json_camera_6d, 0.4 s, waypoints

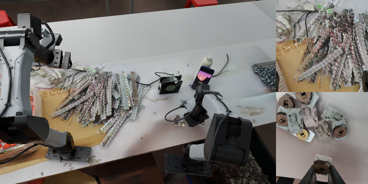R 271 162 859, -3 58 82, 91 -33 26, 17. L -334 -120 704, 2 9 100, 100 9 -2, 98. Camera 842, 3 -57 -82
{"right": {"position": [0.271, 0.162, 0.859], "rotation": [-0.417, -0.749, 0.514, 0.908, -0.327, 0.260], "gripper": 0.017}, "left": {"position": [-0.334, -0.120, 0.704], "rotation": [0.089, -0.992, 0.092, 0.996, 0.087, -0.025], "gripper": 0.098}}

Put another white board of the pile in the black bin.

{"right": {"position": [0.399, 0.239, 0.824], "rotation": [0.037, -0.859, 0.511, 0.999, 0.050, 0.011], "gripper": 0.010}, "left": {"position": [-0.333, -0.120, 0.704], "rotation": [0.089, -0.992, 0.092, 0.996, 0.087, -0.026], "gripper": 0.098}}
